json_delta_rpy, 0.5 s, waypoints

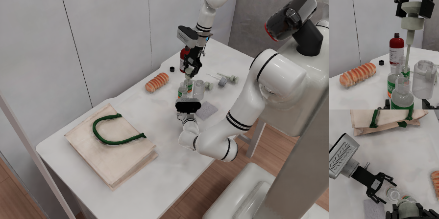R 387 40 223, 9 21 -97, 98 -20 5, 37. L 372 66 59, 64 -68 -35, -73 -69 0, 61. Camera -168 789 974, 47 -50 -73, -73 -68 0

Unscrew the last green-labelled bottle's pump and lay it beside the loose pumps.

{"right": {"position": {"x": 2.3, "y": -27.1, "z": 5.3}, "rotation": {"roll": 6.6, "pitch": -5.6, "yaw": -8.6}, "grip": 0.54}, "left": {"position": {"x": -33.4, "y": 39.5, "z": 34.7}, "rotation": {"roll": 0.6, "pitch": 0.5, "yaw": 0.5}, "grip": 0.99}}
